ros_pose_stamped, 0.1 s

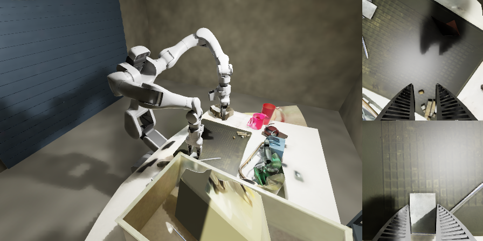R 265 -31 26, 0 8 -100, 100 4 1, 48. L 326 246 194, 8 5 -100, -54 84 0, 41. Base. Camera 657 -819 900, -44 70 -56, 84 53 0
right_pose: {position: {x: 0.2646, y: -0.0309, z: 0.0255}, orientation: {x: -0.691, y: -0.722, z: -0.031, w: 0.028}}
right_gripper: {position: 0.0480}
left_pose: {position: {x: 0.3264, y: 0.2462, z: 0.1937}, orientation: {x: -0.284, y: 0.958, z: 0.013, w: 0.048}}
left_gripper: {position: 0.0407}
base: {forward: 0.0000, left: 0.0000, turn_left: 0.000}

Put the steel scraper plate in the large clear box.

right_pose: {position: {x: 0.2620, y: -0.0336, z: 0.0481}, orientation: {x: -0.690, y: -0.723, z: -0.029, w: 0.026}}
right_gripper: {position: 0.0397}
left_pose: {position: {x: 0.3264, y: 0.2462, z: 0.1937}, orientation: {x: -0.283, y: 0.958, z: 0.014, w: 0.048}}
left_gripper: {position: 0.0419}
base: {forward: 0.0001, left: 0.0002, turn_left: 0.000}
